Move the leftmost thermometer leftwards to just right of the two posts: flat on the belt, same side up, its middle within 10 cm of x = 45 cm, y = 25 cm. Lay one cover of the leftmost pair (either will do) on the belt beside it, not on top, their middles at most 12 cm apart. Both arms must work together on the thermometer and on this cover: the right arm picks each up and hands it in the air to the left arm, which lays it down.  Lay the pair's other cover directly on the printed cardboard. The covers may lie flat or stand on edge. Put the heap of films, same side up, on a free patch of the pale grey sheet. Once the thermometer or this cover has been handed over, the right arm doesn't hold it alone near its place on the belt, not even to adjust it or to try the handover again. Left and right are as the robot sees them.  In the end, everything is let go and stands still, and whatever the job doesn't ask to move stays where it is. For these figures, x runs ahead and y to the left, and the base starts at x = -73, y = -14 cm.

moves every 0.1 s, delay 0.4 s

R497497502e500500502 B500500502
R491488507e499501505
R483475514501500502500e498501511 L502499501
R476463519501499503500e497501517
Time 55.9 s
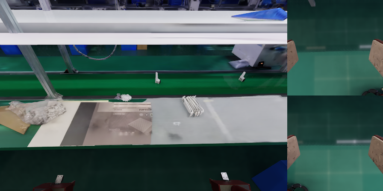C542 R605712312500587549600499502074e610638206 L400711309498587550600502501074e396638201 E500542

R471454519e496501522
R469446519e496501526
R469441515502501501500e496500528
R471438510e496499528
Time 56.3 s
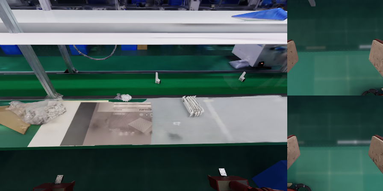C542 R600704316499587549600500502074e609638209 L400711308498587550600501501074e396638201 E500542

R475439504502502500500e495498529
R479442500503504499500e495497528
R483448495503504499500e496496527
R486455492502504499500e496496524
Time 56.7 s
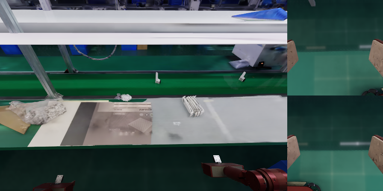C542 R587681322498587550600502502074e607639220 L400711309498587550600501501074e396638201 E500542

R490464491502504500500e497496520
R493473493502503500500e498497514
R496485495e499498508
R498495498e500499502
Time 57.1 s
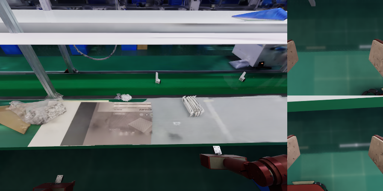C542 R579658321502585552600500497074e606637231 L400711309498587550600501501074e396638201 E500542

hold
hold
hold
hold
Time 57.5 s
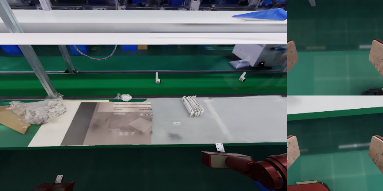C542 R577648319504584554600499493074e605636237 L400711309498587550600501501074e396638201 E500542

L505497503500501499500e501500502
L522487509500504497500e503501508
L544473515500509494500e506502516
L566459519500515491500e509502524
L583446517500522490500e512501531
L595434509501528489500e514500536
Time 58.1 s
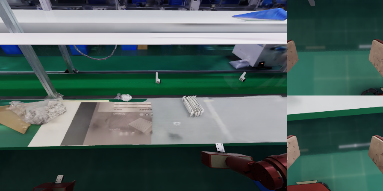C542 R577648319504584554600499493074e605636237 L402710309500587549600500500074e396638203 E500542

L601424496502533489500e515498538
L599417481504539491500e516495540
L591415465507543493500e517493540
L576420451509545495500e516491537
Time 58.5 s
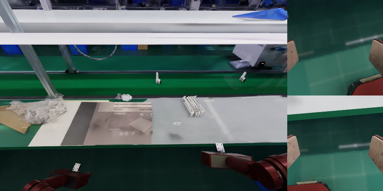C542 R577648319504584554600499493074e605636237 L432691316524586546595488473074e400638213 E500542

L558431443511544498500e515490535
L541444443512541500500e513489531
L525458448511535501500e512490526
L513471461509526502500e509492519
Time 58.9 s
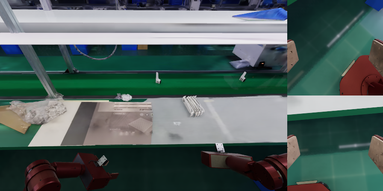C542 R577648319504584554600499493074e605636237 L472657306556578527561482423074e407636229 E500542

L506484477505515502500e506495512
L502494492502506501500e502498504
hold
hold
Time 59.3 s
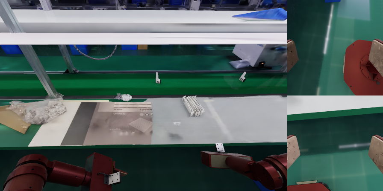C542 R577648319504584554600499493074e605636237 L488635283565576504510497401074e411632241 E500542

hold
hold
B505502500
B509504501
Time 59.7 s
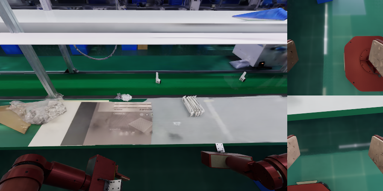C542 R577648319504584554600499493074e605636237 L489633280564577501501500400074e413631244 E500542

B513506501
B516508500
B517508500
B518509500
B518509500
B518509500
B518509500
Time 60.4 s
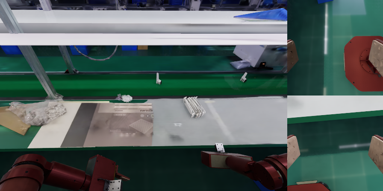C542 R577648319504584554600499493074e605636237 L489633280564577501501500400074e413631243 E500542

B517509500
B517508500
B517508501
B517508501
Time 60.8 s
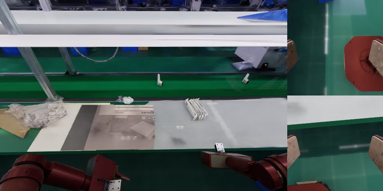C542 R572646320504584554600499493074e600633239 L485630281564577501501500400074e408629245 E500542

B518509500
B518509500
B518509500
B518509500
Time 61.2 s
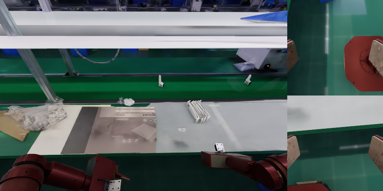C542 R577651321504584554600499493074e605639239 L490635282564577501501500400074e413634245 E500542

B517509500
B517509500
B517509500
B517508501
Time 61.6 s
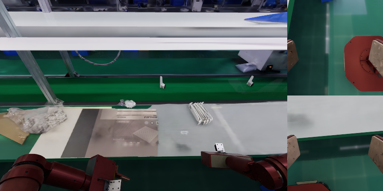C542 R576649319505584554600499492074e603637237 L488633280564577500500500400074e412632244 E500542

B518508501
B518508500
B518509500
B518509500
